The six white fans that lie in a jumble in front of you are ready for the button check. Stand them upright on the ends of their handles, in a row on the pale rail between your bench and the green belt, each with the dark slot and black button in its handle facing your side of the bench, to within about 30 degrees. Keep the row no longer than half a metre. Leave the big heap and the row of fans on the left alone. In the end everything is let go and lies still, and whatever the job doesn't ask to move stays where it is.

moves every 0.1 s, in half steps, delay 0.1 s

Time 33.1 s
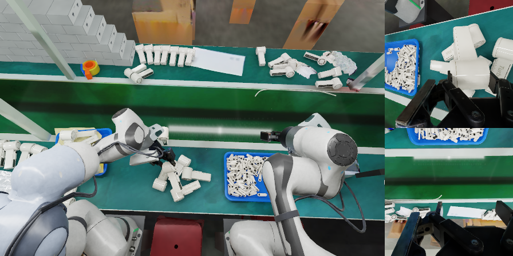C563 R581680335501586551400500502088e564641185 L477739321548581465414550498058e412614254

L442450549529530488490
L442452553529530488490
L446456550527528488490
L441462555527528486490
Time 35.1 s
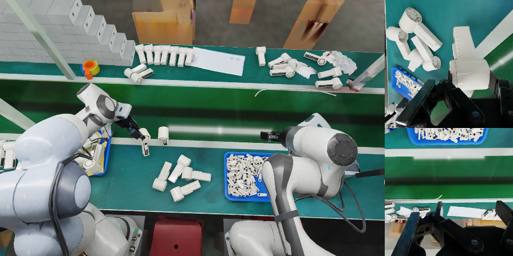C563 R581680335501586551400500502088e564641185 L442737362549586485460537584058e417616271

L501506538527524490490
L501504534527524490490
L503500532527522490490
L506500531531524490490
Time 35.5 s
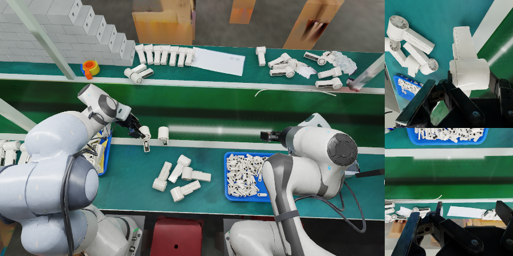C563 R581680335501586551400500502088e564641185 L442740365551585488474528592058e420616274

L508500529533528489490
L506496523529524490490
L509496517529526488490
L509496513533528489490
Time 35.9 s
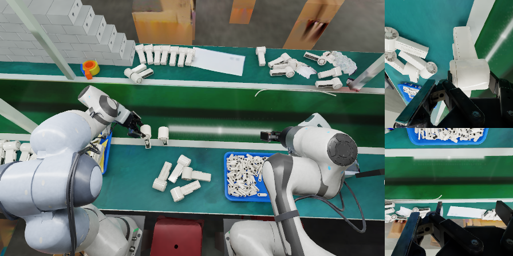C563 R581680335501586551400500502088e564641185 L443741368553585492488517598058e422617276

L509494511533526489490
L508494505529522488490
L506492500521514492490
L504492500515506493490
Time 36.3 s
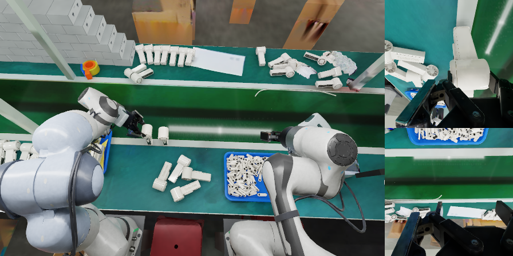C563 R581680335501586551400500502088e564641185 L444742369555583494503505600058e422617277

L502490500510502495490
L502488500508498495490
L502488500506498495490
L502488500506498495490
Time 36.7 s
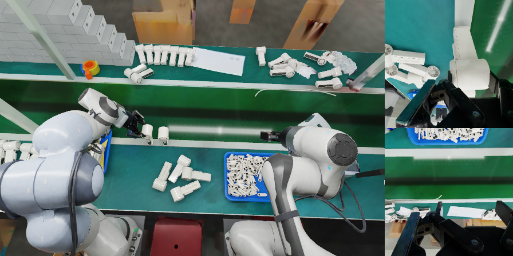C563 R581680335501586551400500502088e564641185 L444742369556583495506502600058e422617277

L502488498506498496490
L500488498
L502488496
L504486494
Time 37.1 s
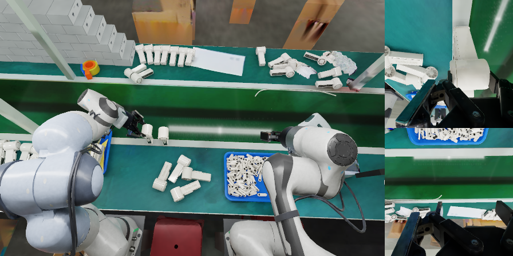C563 R581680335501586551400500502088e564641185 L444742369556583497505500600058e422617276

L504488496
L504494496
hold
hold
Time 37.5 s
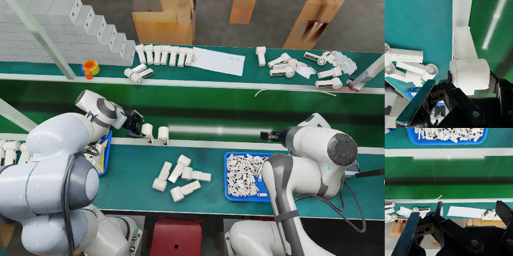C563 R581680335501586551400500502088e564641185 L444740369558582498505499600058e420616274

L500504502
L498504502
L496504504
L496504504
L496504504
L498504502
L498504502
L498504502
L498504502
L498504502
L498504502
L498508506502500502490
L497512510504500502490
L499520510
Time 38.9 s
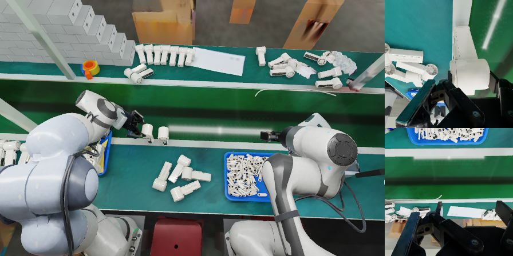C563 R581680335501586551400500502088e564641185 L444741369557582499504499600058e420616274

L502528506
L506532504
L506534504
L506526504
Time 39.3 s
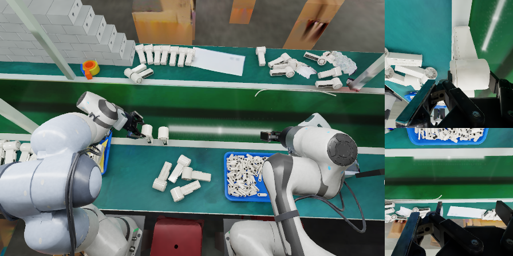C563 R581680335501586551400500502088e564641185 L444744369556583499504498600058e422617276

L506516504
L506512504
L506512504
L506512504
L506512504
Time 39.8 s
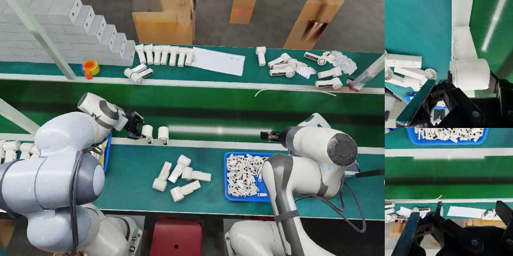C563 R581680335501586551400500502088e564641185 L444745369557582499504498600058e423617277

L504512502502502500517
L500512502500502500517
L500512500500500502517
L498510500500500502513
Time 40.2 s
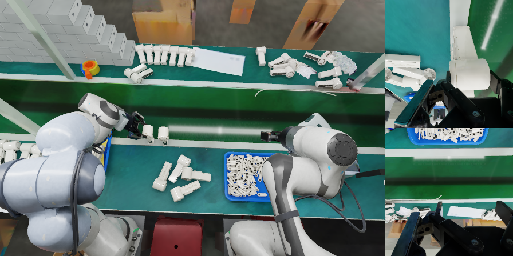C563 R581680335501586551400500502088e564641185 L445745370557582500505497600068e423617278

hold
L498494502
L498488504
L500486504
